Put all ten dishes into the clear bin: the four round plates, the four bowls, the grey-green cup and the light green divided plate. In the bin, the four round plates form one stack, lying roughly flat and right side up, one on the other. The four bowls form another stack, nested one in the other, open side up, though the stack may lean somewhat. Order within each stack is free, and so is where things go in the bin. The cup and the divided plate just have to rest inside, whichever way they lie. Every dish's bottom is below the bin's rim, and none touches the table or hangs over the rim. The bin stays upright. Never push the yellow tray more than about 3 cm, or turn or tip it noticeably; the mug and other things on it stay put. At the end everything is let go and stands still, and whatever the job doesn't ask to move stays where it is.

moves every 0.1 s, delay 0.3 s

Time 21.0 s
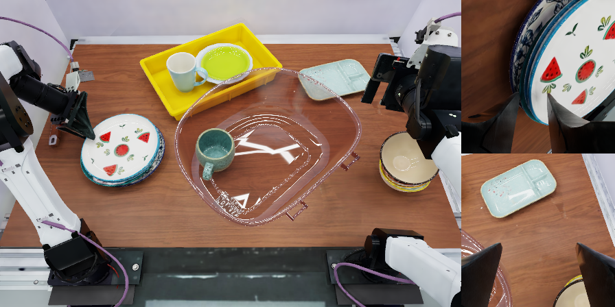C559 R586627368518542589598502479087 L405668366557582506578449463032

L500500510504500502469
L501499509504499502469
L501499507503499501479
L501500505503500501489
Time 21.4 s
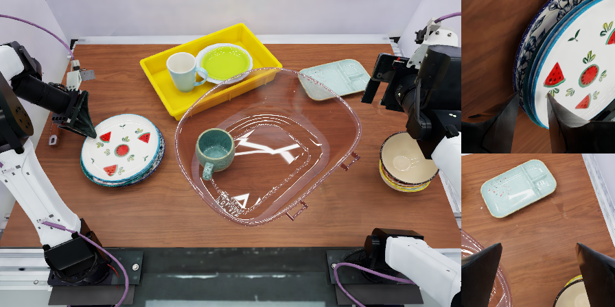C559 R586627368518542589598502479087 L405669367555583508578451461021

L501499504502500501489
L501499504502500501489
L500484505
L499469505
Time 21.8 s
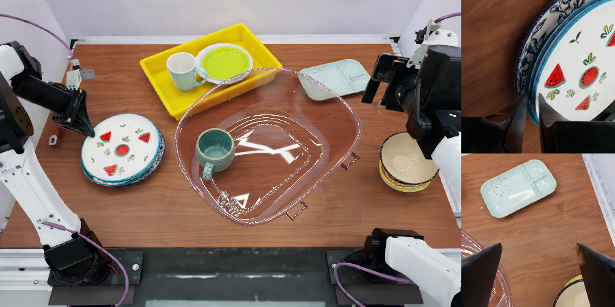C559 R586627368518542589598502479087 L405669368556583509579451462012

L492468508
L484468510
L482481505
L484497497494499496490
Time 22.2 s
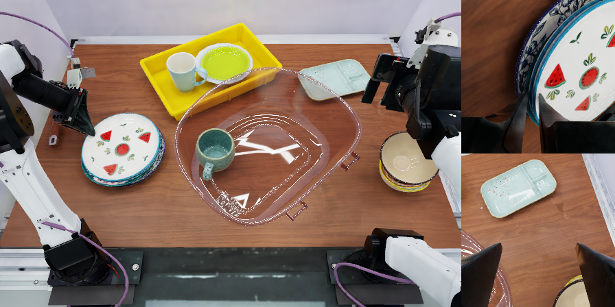C559 R586627368518542589598502479087 L405667371554584511579455459012

L488509490492499495490
L490511489493499496490
L492506490496500498490
L492505491496500499490
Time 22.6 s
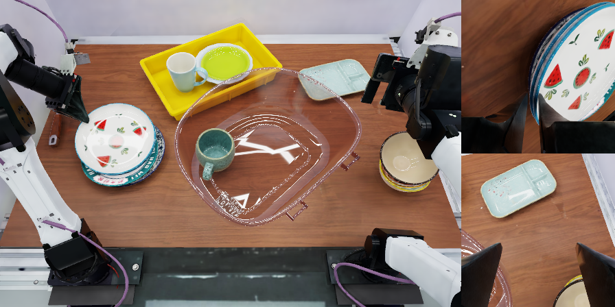C559 R586627368518542589598502479087 L402664375553584513580456458012

L493506490493500493519
L495507489490500487519
L496508489488500483517
L497506488488500481500
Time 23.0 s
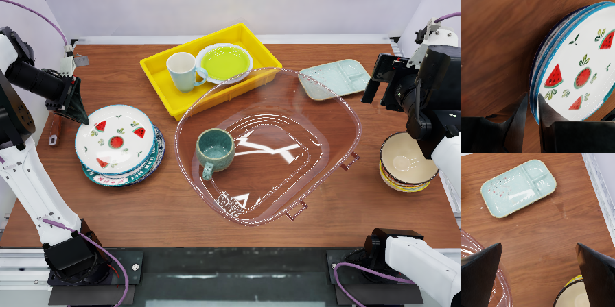C559 R586627368518542589598502479087 L402664375554584512579455459012

L499499486491500485500
L498497488494501491500
L497496488496501494500
L496496490496500495500
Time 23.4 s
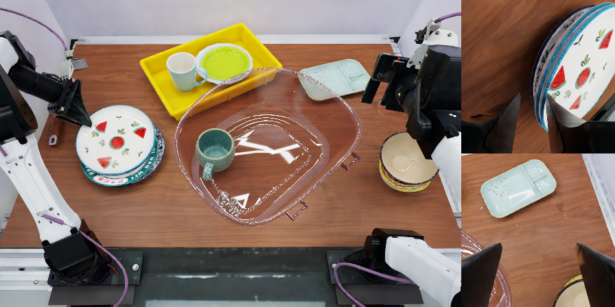C559 R586627368518542589598502479087 L402668375564577506573442464029

L496497491497500496500
L496497491497500496500
L496498492497500496500
L498498493497500497500
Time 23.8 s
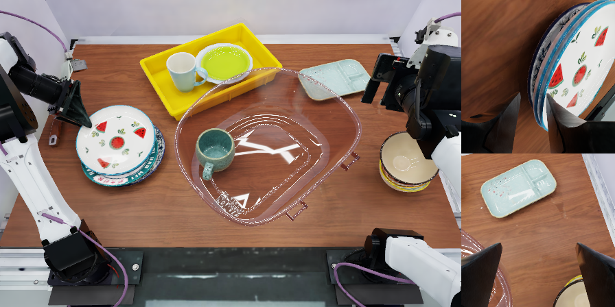C559 R586627368518542589598502479087 L402667374565575505571440463029

L500498495497500498500
L502498497
L502498499
hold
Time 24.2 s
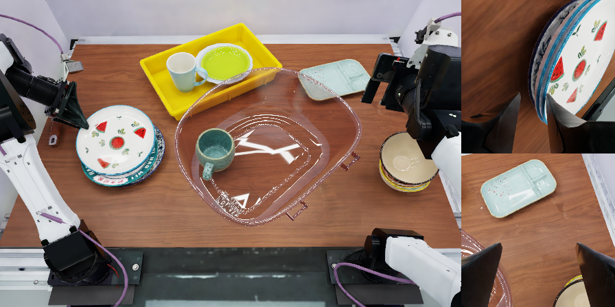C559 R586627368518542589598502479087 L401667372568574503570438465029

hold
hold
hold
hold
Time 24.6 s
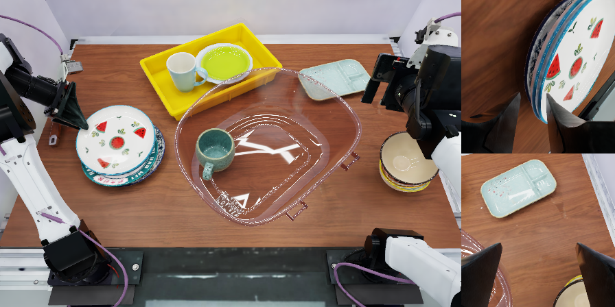C559 R586627368518542589598502479087 L401666372568573503569437466029

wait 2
L508503504
L515506507
L514506507
L511505505
L505503501500498500471
L502503500500498500471
L501502499500498500482
L501502499500498500485
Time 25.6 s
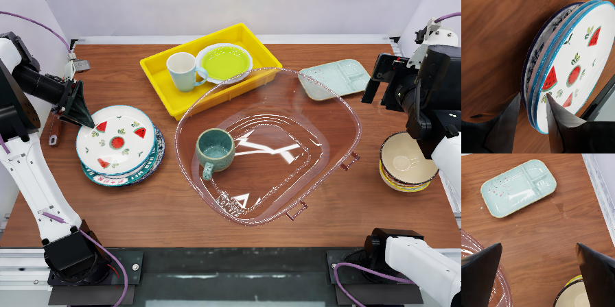C559 R586627368518542589598502479087 L405667374568574502569437464019

L500502500500498500485
L500501501501499501485
L499485502503499502490
L500469502505500502490
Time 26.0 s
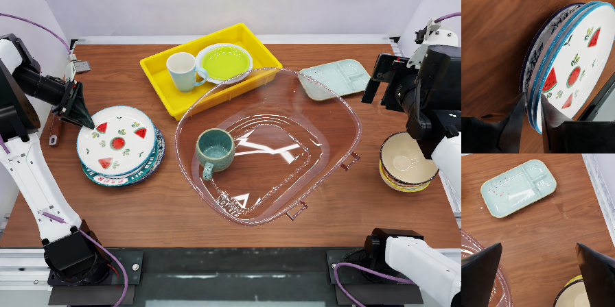C559 R586627368518542589598502479087 L405668373569572502568436466017

L501451501510499503490
L503433501515500504490
L506419500523500505490
L509415498527500505486
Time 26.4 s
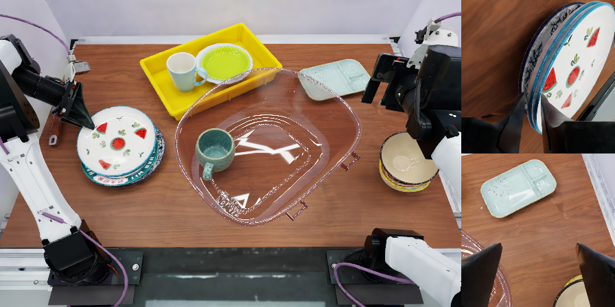C559 R586627368518542589598502479087 L405667373569573503569436465016

L513432494519499500487
L515452490509498495487
L516471489501498491490
L515481489498498489490
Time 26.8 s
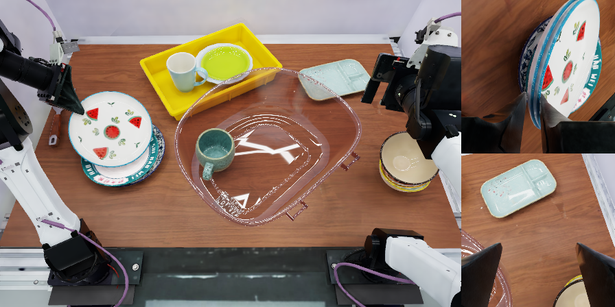C559 R586627368518542589598502479087 L403649376558579521575458449015

L515481490499498489490
L515480491499498490490
L515480491499498490490
L515480491499498490490
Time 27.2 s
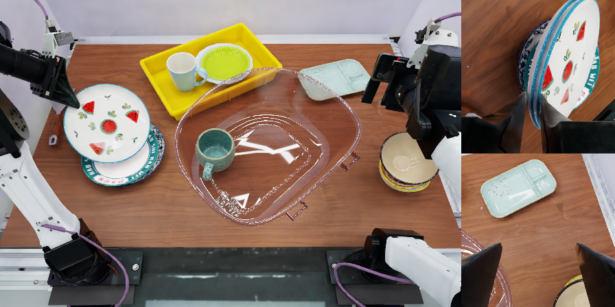C559 R586627368518542589598502479087 L403647375557579523576460448015

L515481492499499490490
L513482494500499492490
L511485497501499494490
L507488500502500496490
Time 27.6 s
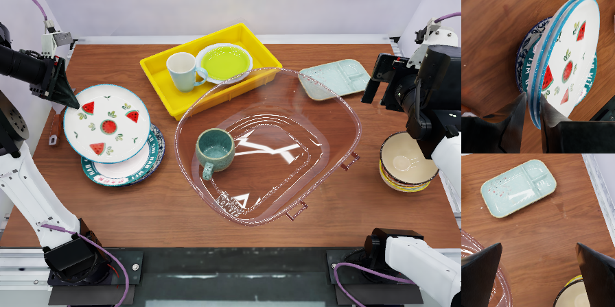C559 R586627368518542589598502479087 L404646374560577522575457450015

L503493502
L500498503
L499502503
L498504502
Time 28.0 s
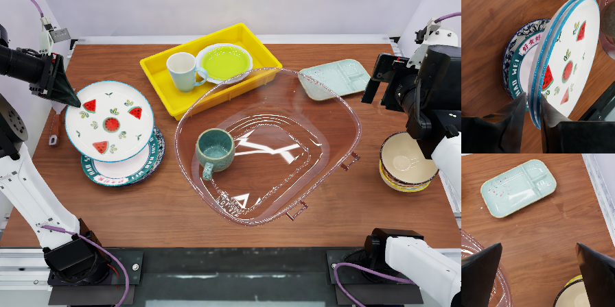C559 R586627368518542589598502479087 L407641372564574523572453450015

L498504501
L498504501
L499504501
L499504501
L499504501
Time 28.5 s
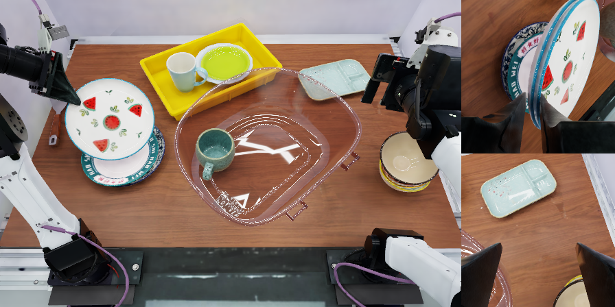C559 R586627368518542589598502479087 L407641373564573523572453449015

L499504501
L499503501
L500484503508500502490
L502464506516500504490
L513437505518496502490
L524412503520492501490
L543401498514485496490
L560402490505479489490
L581425483493475484490
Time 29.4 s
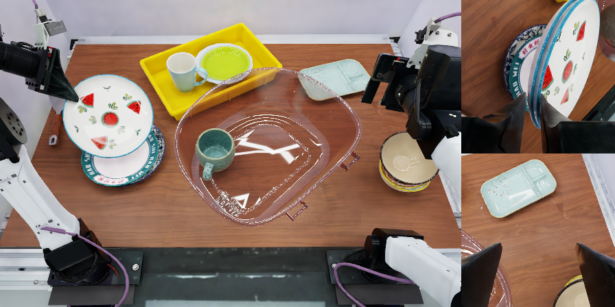C559 R586627368518542589598502479087 L407632374560573532575462446015

L590444481485473482490
L591467486482469485490
L586486493480464490490
L579500508483458497490
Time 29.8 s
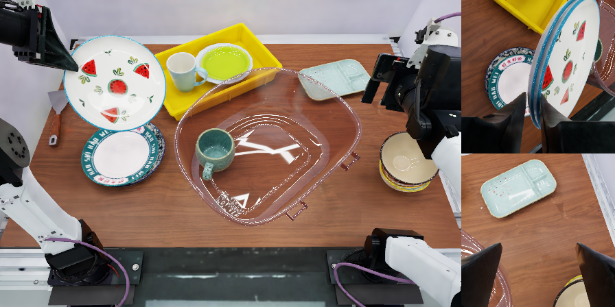C559 R586627368518542589598502479087 L427606367559569542580456460015

L574504523489454502490
L575503538498450504490
L578498547505447504490
L581497551511445503490
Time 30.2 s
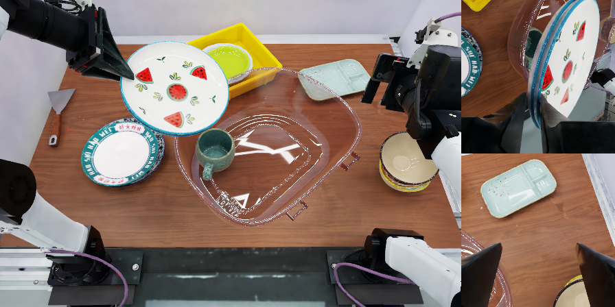C559 R586627368518542589598502479087 L458605353556578529582444493015

L585497555515445501490
L585500559519446500490
L584501558523447498490
L577510554526453496490
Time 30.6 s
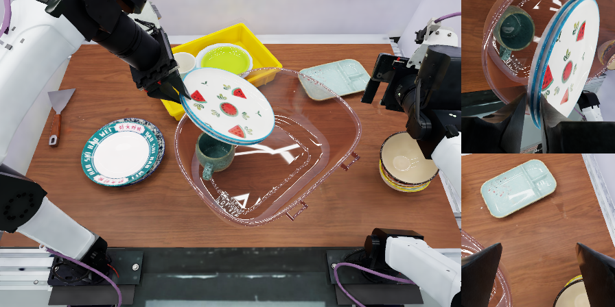C559 R586627368518542589598502479087 L483613347532591528587460529015

L571520550527458495490
L558533548528469493490
L551541550530479490490
L540540554532485488490
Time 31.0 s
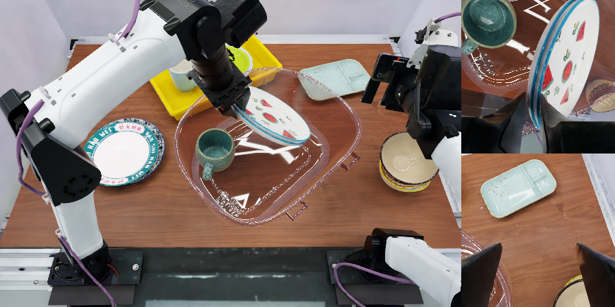C559 R586627368518542589598502479087 L506627347510595531578474557015

L535534557533488488490
L530516554535490487490
L527508550536491486490
L513514537532492491490
